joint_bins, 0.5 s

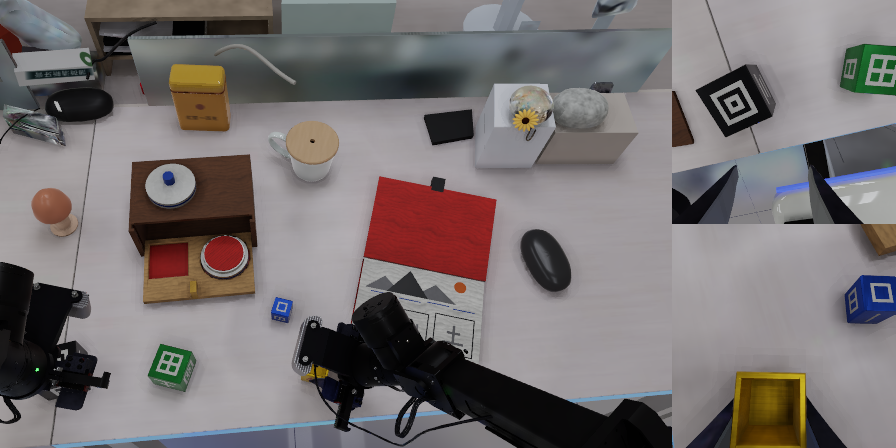R joints 39 94 45 -7 -21 -30, 266 -34 20, 20 59 -78, 95 -30 2, 38. L joints 2 73 64 -71 1 11, 235 297 130, 14 -3 -99, -22 -98 0, 50. Camera 30 15 865, 49 -9 -86, -7 -100 7

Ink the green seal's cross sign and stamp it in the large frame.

127 129 129 127 127 128 173 128 128 128 128 128 128 145
